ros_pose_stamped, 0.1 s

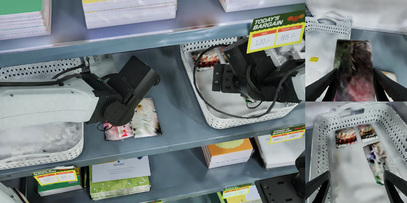R 294 -226 103, 75 -12 -64, -20 -98 -5, 89. L 287 116 132, 81 17 -56, 20 -98 0, 60. Camera -205 86 695, 60 -12 -79, -19 -98 0
right_pose: {position: {x: 0.2943, y: -0.2263, z: 0.1026}, orientation: {x: 0.901, y: -0.101, z: 0.421, w: 0.020}}
right_gripper: {position: 0.0890}
left_pose: {position: {x: 0.2869, y: 0.1156, z: 0.1324}, orientation: {x: -0.880, y: -0.089, z: -0.465, w: 0.049}}
left_gripper: {position: 0.0596}

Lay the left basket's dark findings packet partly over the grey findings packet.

right_pose: {position: {x: 0.2924, y: -0.2526, z: 0.0968}, orientation: {x: 0.914, y: -0.079, z: 0.397, w: 0.010}}
right_gripper: {position: 0.0901}
left_pose: {position: {x: 0.2775, y: 0.0871, z: 0.1123}, orientation: {x: -0.892, y: -0.055, z: -0.443, w: 0.075}}
left_gripper: {position: 0.0552}
